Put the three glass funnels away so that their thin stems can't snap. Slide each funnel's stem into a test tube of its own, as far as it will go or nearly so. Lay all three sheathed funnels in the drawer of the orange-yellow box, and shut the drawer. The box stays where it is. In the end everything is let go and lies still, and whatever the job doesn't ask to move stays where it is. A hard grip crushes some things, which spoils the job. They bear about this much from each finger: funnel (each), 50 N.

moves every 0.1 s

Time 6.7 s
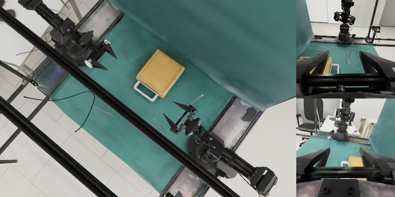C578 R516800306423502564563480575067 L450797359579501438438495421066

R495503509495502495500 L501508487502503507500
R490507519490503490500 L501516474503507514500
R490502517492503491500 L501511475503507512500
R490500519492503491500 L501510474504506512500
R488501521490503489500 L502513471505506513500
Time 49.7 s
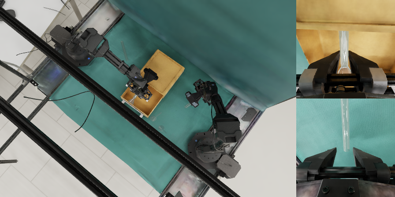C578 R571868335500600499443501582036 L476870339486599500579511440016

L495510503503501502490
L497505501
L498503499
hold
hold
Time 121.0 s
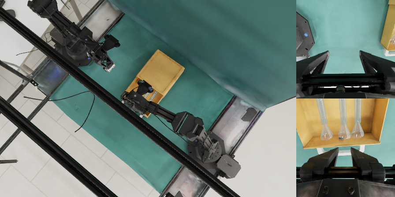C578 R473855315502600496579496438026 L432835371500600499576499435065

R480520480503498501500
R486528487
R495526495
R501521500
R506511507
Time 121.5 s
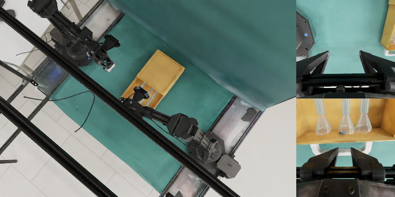C578 R469864311501600498579498439026 L432835371500600499576499435065

R510506512
R514502518
R516500522
R521498528
R525496534
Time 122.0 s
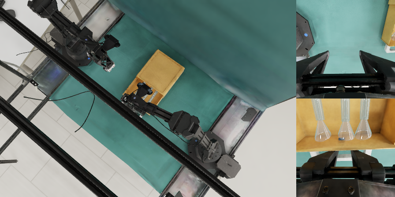C578 R474866318502600497580497440026 L432835371500600499576499435065

R520495527
R520494529
R521492530
R516492523
R517491525
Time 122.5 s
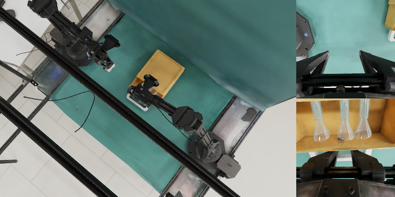C578 R483867328502600497579496439026 L432835371500600499576499435065

R516490524
R515490523
R510490519
R508489517
R506488516
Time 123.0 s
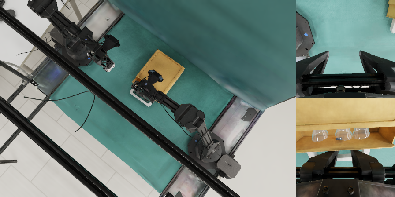C578 R488866334502600496579496439026 L432835371500600499576499435065

R506489516
R505488516
R504489514
R503489513
R504489513
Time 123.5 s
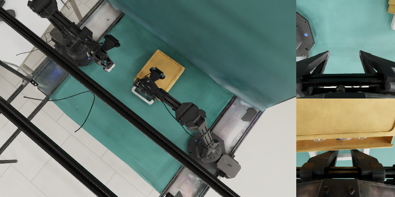C578 R490865337502600496579496439026 L432835371500600499576499435065

R504490513
R504490512
R502491510
R500491508
R499491507
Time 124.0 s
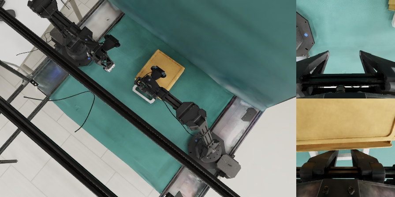C578 R491865339502600496579496439026 L432835371500600499576499435065

R499491507
R499492507
R499493505
R499494504
R500495503
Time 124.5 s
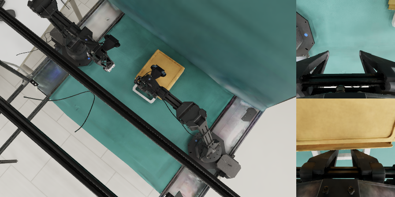C578 R491864340501600497579497439026 L432835371500600499576499435065

R500496502
R500497501
hold
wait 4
R501500502
R504500506
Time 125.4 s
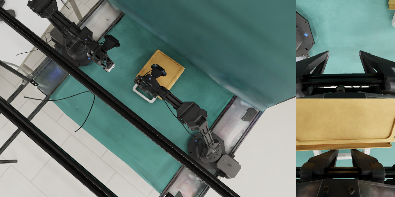C578 R491863341501600498580498440026 L432835371500600499576499435065

R506501508
R507501509
R507503507
R506503505
R504504502
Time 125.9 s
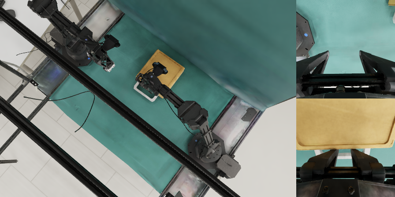C578 R493862344500600498580499440026 L432835371500600499576499435065

R502504501
R501501498
R500498496
R499493491
R497486487
R498481479500500500540
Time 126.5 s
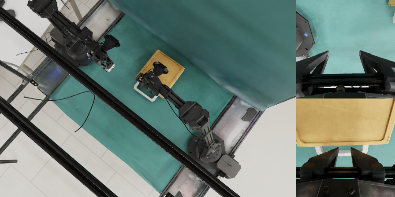C578 R493858343500600499579499439033 L432835371500600499576499435065

R501481471499500499540
R507481464499499498526
R511481462499500498507
R515483461
R518486461
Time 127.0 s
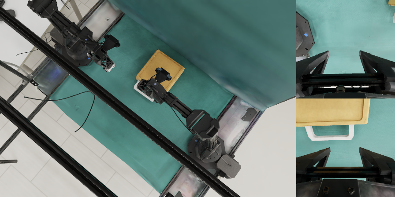C578 R497847330499600500579500439065 L432835371500600499576499435065

R516491467
R517494469
R517496470498499498500
R516497472498499498500
R513500475497500498500
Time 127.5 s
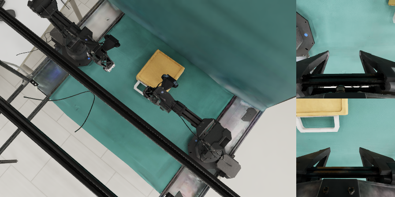C578 R504840320499600500580501440065 L432835371500600499576499435065

R510503481497500498500
R508505483497500498500
R507506485498500497500
R506506485498500497500
R506507486497500497500
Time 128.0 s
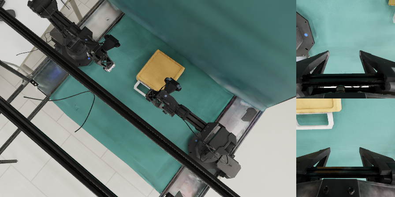C578 R507838315499600500580501439065 L432835371500600499576499435065

R506507487497500498500
R506507488498500498500
R506507488498500497500
R504508490497500497500
R502510492497500497500
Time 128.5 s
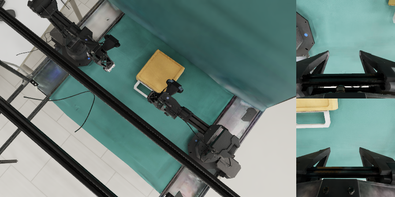C578 R508836313499600500580501439065 L432835371500600499576499435065

R502511493497500497500
R501511494497500497500
R501511494497500497500
R501511494498500497500
R501510495498500498500
R500508497
R500505499
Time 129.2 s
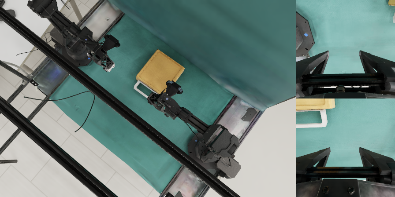C578 R509838311500600498580499439065 L432835371500600499576499435065

R500502500
hold
hold
hold
hold
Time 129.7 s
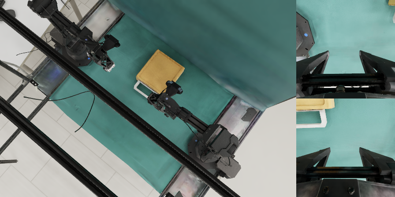C578 R509839311501600498580498439065 L432835371500600499576499435065

hold
hold
hold
hold
hold
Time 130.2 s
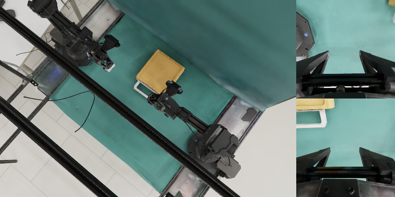C578 R509839311501600498580498439065 L432835371500600499576499435065

hold
hold
hold
hold
hold
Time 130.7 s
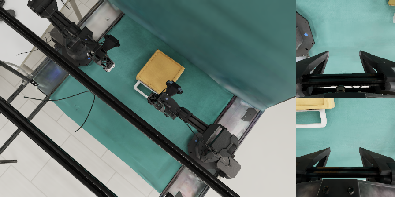C578 R509839311501600498580498439065 L432835371500600499576499435065

done
